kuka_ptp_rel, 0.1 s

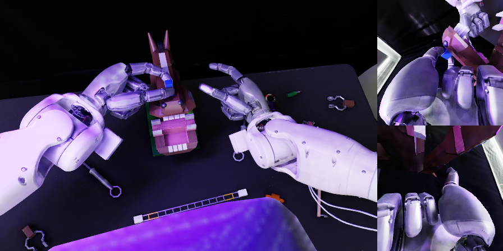R joints 69 -43 -6 83 -4 -29 23, 566 -84 177, 42 91 5, -79 34 52, 94, tips -61 -40 194, -64 -156 199, -27 -77 97, -7 -80 92, 12 -87 82. L joints 81 -50 3 100 -27 -10 -8, 494 7 294, -6 -98 -19, 88 3 -47, 20, tips -45 77 188, -44 112 194, -27 81 96, -7 82 90, 12 88 79. Camera 173 13 798, 42 -6 -91, -13 -99 0

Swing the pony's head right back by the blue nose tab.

L: PTP_REL {A1 0.66, A2 0.70, A3 0.52, A4 -1.44, A5 1.77, A6 1.44, A7 -1.47}
L: GRIP(18.1)
